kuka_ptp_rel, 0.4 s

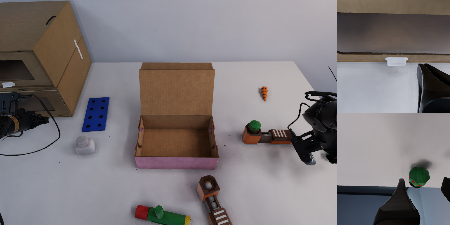R joints -7 102 -55 -42 49 -70, 307 -443 46, 2 -58 -82, 100 6 -2, 55. L joints 29 114 -65 88 -22 -68, 460 492 40, 74 4 -67, 5 -100 -1, 0. Camera 10 31 575, 65 1 -76, -1 -100 -1

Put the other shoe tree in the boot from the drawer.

R: PTP_REL {A1 -1.53, A2 2.09, A3 0.85, A4 -2.10, A5 -2.77, A6 1.74}
R: GRIP(55.8)
L: PTP_REL {A1 1.53, A2 -3.64, A3 3.28, A4 2.09, A5 -1.07, A6 -1.05}
